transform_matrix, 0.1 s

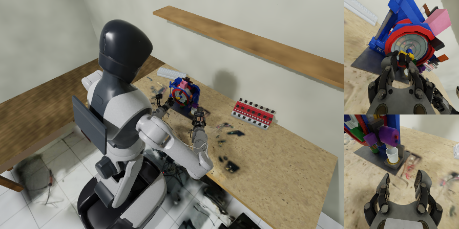R 495 -189 91, 77 55 -32, 58 -82 0, 69. L 473 62 160, 99 10 2, 6 -72 69, 16. Camera -269 -590 1164, 47 43 -77, 67 -74 0
right matrix: 0.259 0.578 0.774 0.495 0.183 -0.816 0.548 -0.189 0.948 0.000 -0.317 0.091; gripper: 0.069
left matrix: -0.080 0.061 0.995 0.473 0.686 -0.721 0.099 0.062 0.723 0.691 0.016 0.160; gripper: 0.016

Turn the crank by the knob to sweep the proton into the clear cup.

right matrix: 0.259 0.578 0.774 0.495 0.184 -0.816 0.548 -0.189 0.948 0.000 -0.317 0.091; gripper: 0.070
left matrix: -0.084 0.058 0.995 0.474 0.689 -0.718 0.100 0.058 0.720 0.693 0.021 0.182; gripper: 0.009
